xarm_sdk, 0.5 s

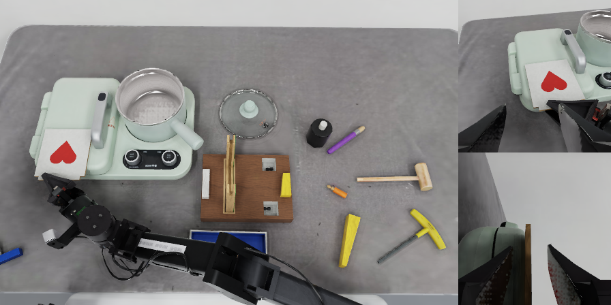R 302 384 95, 65 76 1, -1 -1 100, 30. L 226 436 241, 86 -14 -50, -16 -99 1, 44. Camera 8 12 849, 44 -2 -90, 1 -100 3
right.set_servo_cartesian([301.6, 383.9, 94.7, 89.5, 0.2, 139.7])
right.set_gripper_position(296)
left.set_servo_cartesian([226.4, 436.5, 241.0, 179.2, -60.1, -8.6])
left.set_gripper_position(430)

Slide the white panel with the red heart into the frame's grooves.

right.set_servo_cartesian([310.4, 394.1, 92.1, 89.8, 0.3, 139.7])
right.set_gripper_position(288)
left.set_servo_cartesian([226.3, 436.3, 240.8, 179.1, -60.1, -8.5])
left.set_gripper_position(434)
